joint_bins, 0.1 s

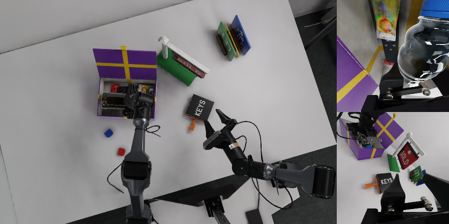R joints 64 77 -37 87 -48 -95, 287 -77 196, 91 18 -39, 38 -75 55, 61. L joints -20 124 -97 28 64 75, 457 234 58, 22 36 -91, -94 32 -10, 66. Camera 223 105 1470, 10 -2 -99, -27 -96 -1

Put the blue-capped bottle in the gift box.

128 128 128 128 128 128 158 128 128 128 128 128 128 65
